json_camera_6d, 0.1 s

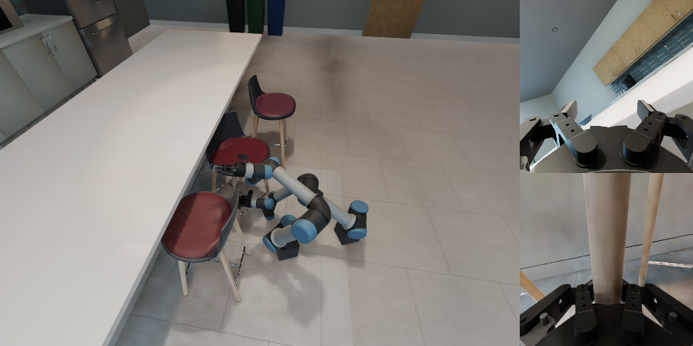R -193 212 1851, -92 0 38, 32 -57 76, 15. L -223 -28 1193, -92 -9 -38, -37 -11 92, 85. Camera 1746, 0 -70 -71
{"right": {"position": [-0.193, 0.212, 1.851], "rotation": [-0.213, -0.824, -0.525, 0.316, -0.567, 0.761], "gripper": 0.015}, "left": {"position": [-0.223, -0.028, 1.193], "rotation": [0.120, -0.991, -0.065, -0.372, -0.106, 0.922], "gripper": 0.085}}

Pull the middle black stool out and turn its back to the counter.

{"right": {"position": [-0.186, 0.212, 1.844], "rotation": [-0.207, -0.825, -0.526, 0.306, -0.565, 0.766], "gripper": 0.015}, "left": {"position": [-0.223, -0.028, 1.192], "rotation": [0.120, -0.991, -0.065, -0.371, -0.106, 0.922], "gripper": 0.085}}
